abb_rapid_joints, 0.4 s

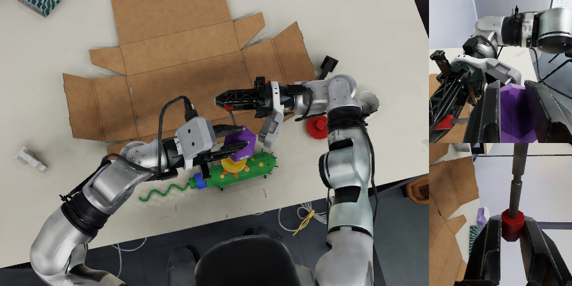R joints -74 -36 16 69 -76 -90 -24, 354 -42 199, 19 98 -5, 3 4 100, 14. L joints -80 60 -52 -15 -82 24 -31, 264 -52 256, 5 -98 -21, -100 -5 -3, 21. Camera 76 37 933, 27 -6 -96, -23 -97 0
T_ROB_R: MoveAbsJ [-73.6,-36.0,16.1,68.9,-76.0,-90.1,-23.8], vmax, fine, tool0;
T_ROB_R: g_MoveTo 13.5;
T_ROB_L: MoveAbsJ [-79.9,59.8,-51.9,-15.0,-81.6,23.9,-30.5], vmax, fine, tool0;
T_ROB_L: g_MoveTo 20.9;

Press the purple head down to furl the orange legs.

T_ROB_R: MoveAbsJ [-65.5,-44.8,34.8,49.3,-33.0,-75.8,-1.9], vmax, fine, tool0;
T_ROB_R: g_MoveTo 0.0;
T_ROB_L: MoveAbsJ [-79.3,59.7,-53.5,-14.7,-81.2,25.4,-30.9], vmax, fine, tool0;
T_ROB_L: g_MoveTo 20.4;
